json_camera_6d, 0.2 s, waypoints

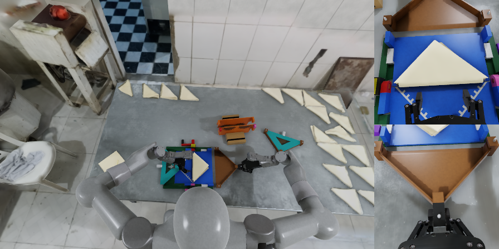R 334 264 1224, -75 31 59, 2 -87 49, 18. L 5 246 1204, 67 37 64, -1 87 -49, 70. Camera 1227, 0 -49 -87
{"right": {"position": [0.334, 0.264, 1.224], "rotation": [-0.666, -0.373, -0.646, 0.019, -0.874, 0.485], "gripper": 0.018}, "left": {"position": [0.005, 0.246, 1.204], "rotation": [0.744, -0.318, -0.588, -0.015, 0.871, -0.491], "gripper": 0.070}}

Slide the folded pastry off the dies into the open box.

{"right": {"position": [0.332, 0.265, 1.226], "rotation": [-0.665, -0.374, -0.647, 0.020, -0.874, 0.485], "gripper": 0.004}, "left": {"position": [0.004, 0.248, 1.210], "rotation": [0.791, -0.291, -0.538, -0.012, 0.872, -0.489], "gripper": 0.070}}
